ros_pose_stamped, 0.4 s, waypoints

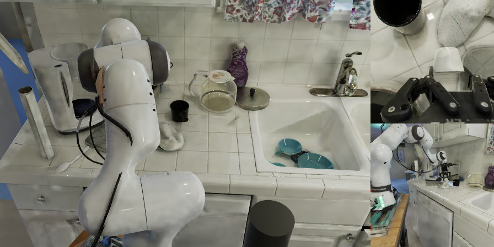R 570 396 229, 7 -30 -95, -100 -2 -6, 55. Camera -381 -305 1095, 69 37 -62, 48 -88 0
pose: {position: {x: 0.5695, y: 0.3962, z: 0.2287}, orientation: {x: 0.702, y: -0.696, z: 0.129, w: 0.083}}
gripper: {position: 0.0546}

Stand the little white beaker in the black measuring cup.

pose: {position: {x: 0.5653, y: 0.3630, z: 0.2867}, orientation: {x: 0.710, y: -0.704, z: 0.023, w: 0.001}}
gripper: {position: 0.0143}
